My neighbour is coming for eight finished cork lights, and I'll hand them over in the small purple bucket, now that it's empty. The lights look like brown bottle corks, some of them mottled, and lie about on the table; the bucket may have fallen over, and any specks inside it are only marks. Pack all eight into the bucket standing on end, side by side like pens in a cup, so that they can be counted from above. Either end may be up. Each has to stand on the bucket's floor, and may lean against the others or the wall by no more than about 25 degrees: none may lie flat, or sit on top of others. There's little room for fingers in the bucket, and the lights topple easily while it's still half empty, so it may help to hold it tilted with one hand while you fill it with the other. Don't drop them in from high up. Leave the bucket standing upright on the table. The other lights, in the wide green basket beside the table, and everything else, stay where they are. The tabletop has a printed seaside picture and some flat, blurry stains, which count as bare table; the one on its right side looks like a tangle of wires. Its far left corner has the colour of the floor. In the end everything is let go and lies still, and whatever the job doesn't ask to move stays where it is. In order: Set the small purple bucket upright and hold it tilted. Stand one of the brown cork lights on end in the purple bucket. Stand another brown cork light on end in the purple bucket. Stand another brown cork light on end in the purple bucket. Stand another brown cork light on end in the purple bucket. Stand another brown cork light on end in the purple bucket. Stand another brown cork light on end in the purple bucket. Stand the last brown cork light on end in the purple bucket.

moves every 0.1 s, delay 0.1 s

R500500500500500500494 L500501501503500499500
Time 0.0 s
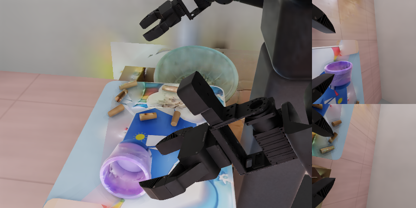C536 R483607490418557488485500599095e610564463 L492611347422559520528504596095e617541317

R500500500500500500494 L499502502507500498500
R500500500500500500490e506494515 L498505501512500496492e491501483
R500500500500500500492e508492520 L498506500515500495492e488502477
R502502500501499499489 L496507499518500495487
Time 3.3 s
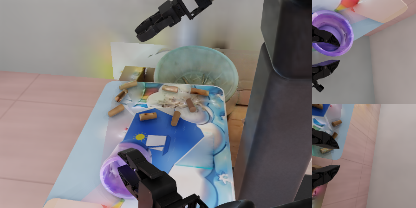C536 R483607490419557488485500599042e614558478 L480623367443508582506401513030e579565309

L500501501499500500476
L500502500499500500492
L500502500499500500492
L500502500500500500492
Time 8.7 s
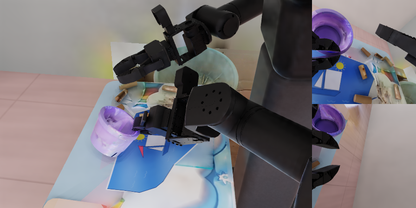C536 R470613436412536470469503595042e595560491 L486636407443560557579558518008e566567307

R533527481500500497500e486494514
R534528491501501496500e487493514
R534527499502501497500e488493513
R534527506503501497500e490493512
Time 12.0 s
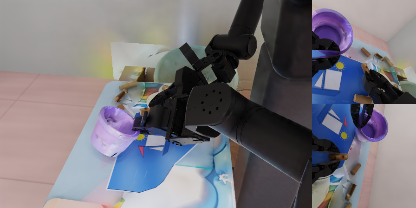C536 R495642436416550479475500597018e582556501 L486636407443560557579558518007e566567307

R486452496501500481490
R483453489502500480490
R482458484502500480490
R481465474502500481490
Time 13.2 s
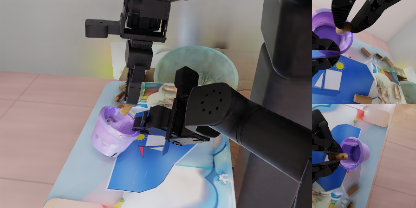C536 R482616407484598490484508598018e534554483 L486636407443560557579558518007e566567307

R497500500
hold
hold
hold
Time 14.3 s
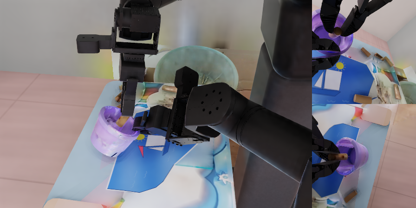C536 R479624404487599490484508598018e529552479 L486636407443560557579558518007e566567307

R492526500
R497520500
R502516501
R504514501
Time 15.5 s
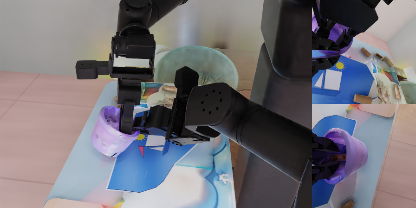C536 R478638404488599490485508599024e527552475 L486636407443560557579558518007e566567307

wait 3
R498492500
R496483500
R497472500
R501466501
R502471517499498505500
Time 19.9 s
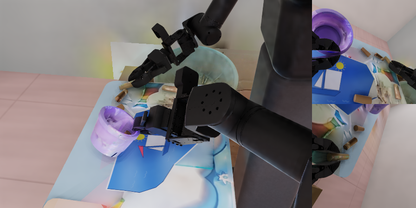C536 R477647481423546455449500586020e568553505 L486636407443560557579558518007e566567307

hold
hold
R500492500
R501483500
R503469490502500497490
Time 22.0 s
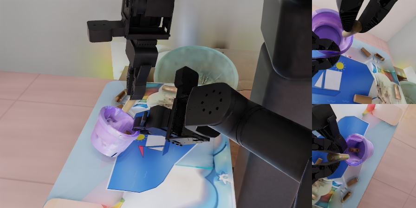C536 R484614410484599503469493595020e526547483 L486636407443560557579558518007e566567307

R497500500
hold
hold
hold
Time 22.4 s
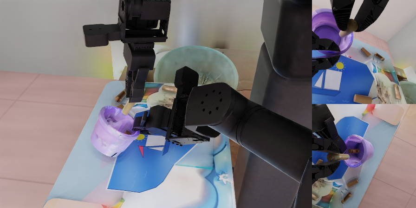C536 R484614410486599504469491595020e522543481 L486636407443560557579558518007e566567307

R497507498
R493514498
R488522499501499500490e489492491
R485528498502498500490e486490487
R484527500503498501490
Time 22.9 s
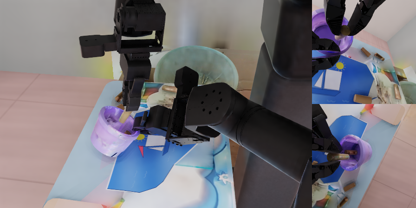C536 R480621408486599504468492595020e520542478 L486636407443560557579558518007e566567307

R488525500
R494519501
R498515502
R501514501
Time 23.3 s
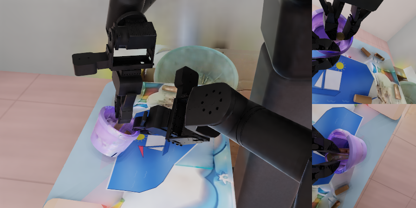C536 R476630408485599505467490594020e517542473 L486636407443560557579558518007e566567307

R502513500
R502508500500499500514
R501504501500499500507
hold
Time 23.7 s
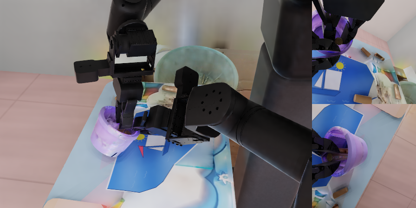C536 R476634408485599505467490594024e517543472 L486636407443560557579558518007e566567307

hold
hold
hold
R500492501
R499482500
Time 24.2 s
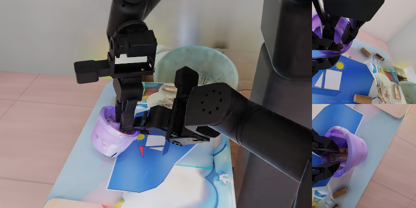C536 R477633408485599505466490594027e518543473 L486636407443560557579558518007e566567307

R502473505499499501500
R504468510497498503500
R502481527492492508505
R499494540487487513505
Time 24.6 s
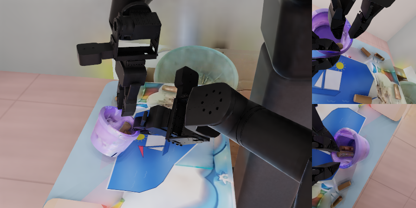C536 R477624411482598501463492593027e520540482 L486636407444560557579558518007e566567307

R500503552487486514509
R502504548486485513507
R501506548486486513509
R502509549486486513506
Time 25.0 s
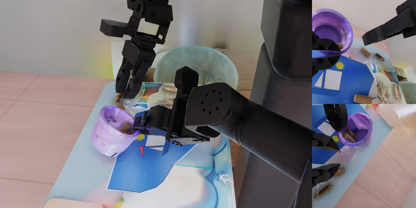C536 R475625431464590475445501583035e537534507 L486636407444560557579558518007e566567307

R504514550486486513500
R503517552487487513500
R502522554488487512500
R500524555488487513500
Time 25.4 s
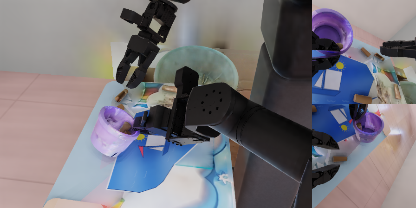C536 R474629449455572447427504568039e554529518 L486636407444560557579558518007e566567307

R499524551490490511500
R499524544492492509500
R497517531495494507500
R497514525497497505500
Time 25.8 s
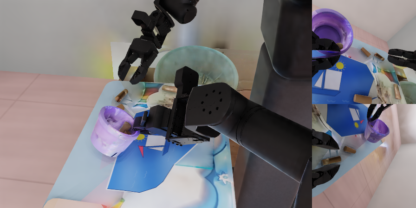C536 R474636466456555429416501554039e555539513 L486636407444560557579558518007e566567307

R497505513498499502500
R499504506
R499499501
R498498500
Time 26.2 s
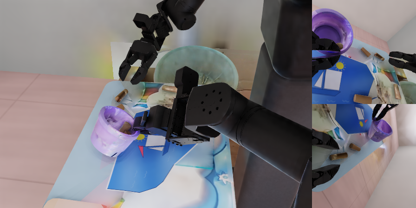C536 R473639471456552427415500552039e553546507 L486636407444560557579558518007e566567307

R498498501
R498498501
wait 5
R499506497
R497512494500499501500
R497518490
R496519492
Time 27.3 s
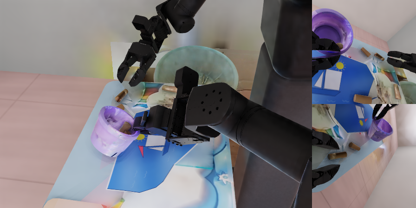C536 R472641469456551427414499551039e551549503 L486636407444560557579558518007e566567307

R497517494501500499494
R497514495501500499494
R499508498500500500471
R500504500500501500473
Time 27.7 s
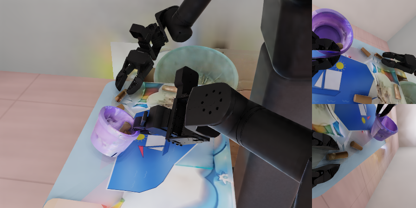C536 R470646466456552426414500551033e547555493 L486636407444560557579558518007e566567307

R501503502501501500480
R502502500501500500490
R502502499500499499490
R502502499500499499491
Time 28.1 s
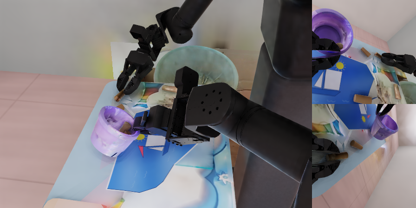C536 R470647467455551427414499552019e547556492 L486636407444560557579558518007e566567307

R501502500
R501502500
R501502499
R501502499
R501502500
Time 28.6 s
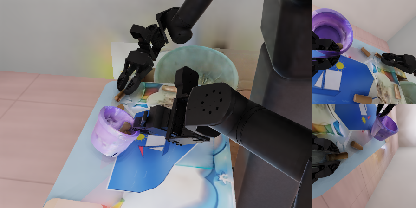C536 R470647467456551426414499551019e546556491 L486636407444560557579558518007e566567307

R501502500
R501502499
R501502499
R501502500
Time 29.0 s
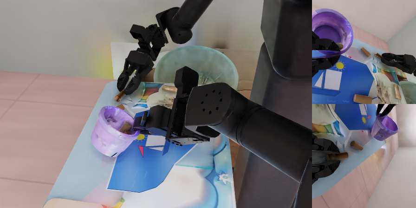C536 R470647467456551426414499551019e547556492 L486636407444560557579558518007e566567307

R501502500
R501493499
R501484499
R502473492500502497490
R504476486500503496490
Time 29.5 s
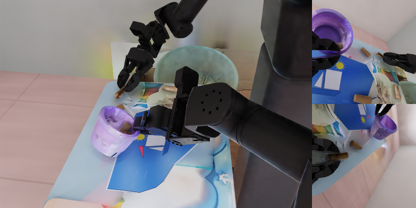C536 R470643468455554429415500553019e550549501 L486636407444560557579558518007e566567307

R508468479500504494490
R510464471503510489490
R507471475502506493490
R510468466501507491490
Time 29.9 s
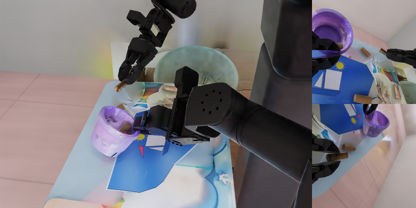C536 R473633461454562436423507563019e555532517 L486636407444560557579558518007e566567307

R512471467504514485490
R512461454504514485490
R510466453504514485490
R508469454504514485490
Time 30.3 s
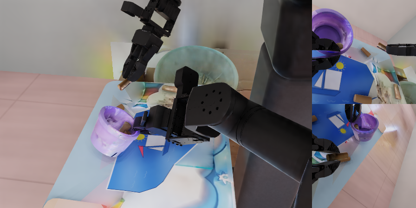C536 R477624451456574450438516577019e557524522 L486636407444560557579558518007e566567307

R506475452505514485490
R504479452505514485490
R504485452504515485490
R502490453505515485490e465527465
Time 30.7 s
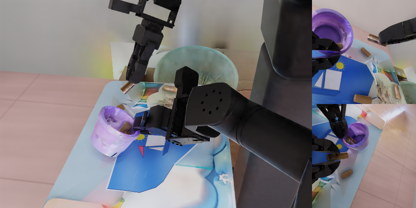C536 R481615433466588466463521591019e545527516 L486636407444560557579558518007e566567307

R502496453505515484490e466528458
R502499452504516484490
R501503459504514486490
R500505464504512488490
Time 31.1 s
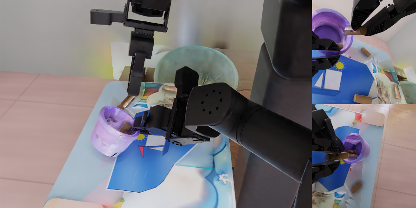C536 R483613412484597482493518598019e530538498 L486636407444560557579558518007e566567307

R499504475503509492490
R500503482502506495490
R500502493501504497490
R500500496e495496498
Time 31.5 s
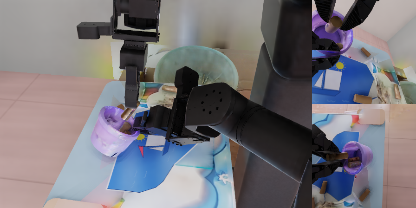C536 R484615403493599487506513599019e524542486 L486636407444560557579558518007e566567307

Re496494501
hold
hold
hold
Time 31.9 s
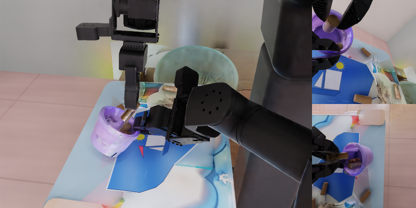C536 R484615402493599487507513599019e523541486 L486636407444560557579558518007e566567307

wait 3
R496508499
R493516498499500500490
R489526497
R486533496499500499490
R489532497
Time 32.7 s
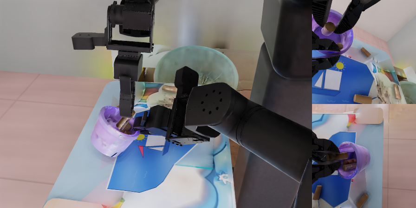C536 R480622401493599485507516599019e522542483 L486636407444560557579558518007e566567307

R491527499499500500490
R497521498
R502518499
R505515498
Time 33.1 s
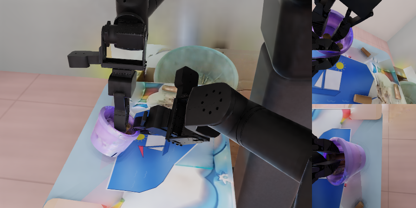C536 R477631400493598483507517598019e521544479 L486636407444560557579558518007e566567307

R505513498
R503508499501500499514
R502504499500500499507
R501501499500500500505
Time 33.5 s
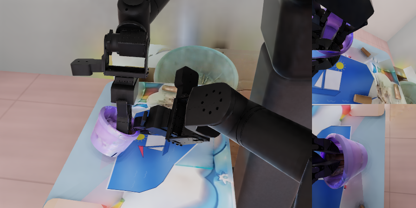C536 R478636400494598484507517598021e522545477 L486636407444560557580558518007e566567307

R501501499
R501502499
R501502499
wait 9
R499492500
R497483501
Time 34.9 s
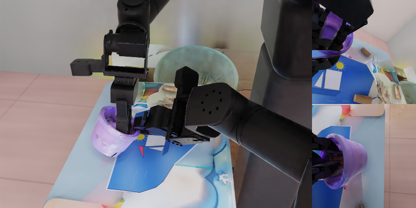C536 R478636400494598484507517598023e521545478 L486636407444560557580558518007e566567307

R500470503
R503462505
R505465519495491506500
R505470534492483510500
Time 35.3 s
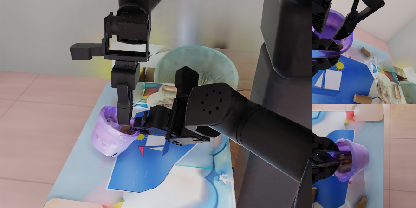C536 R479626401495599484507516598024e522543482 L486636407444560557580558518007e566567307

R504477546492481512507
R505478541491479512507
R508483541492479512509
R508486538491480512506
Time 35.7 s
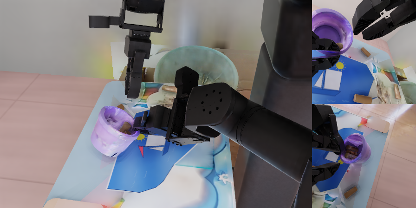C536 R482616418485593466472529591030e532532504 L486636407444560557580558518007e566567307

R513492536491480512507
R514495534492480512505
R520499531492480511506
R521501529491480511500
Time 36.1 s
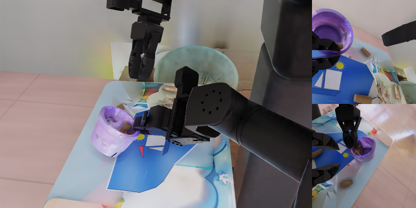C536 R486613431482585451443532576036e544524517 L486636407444560557580558518007e566567307

R525508527491480510500
R526512525491480511500
R529517525492480510500
R530519526492480510500
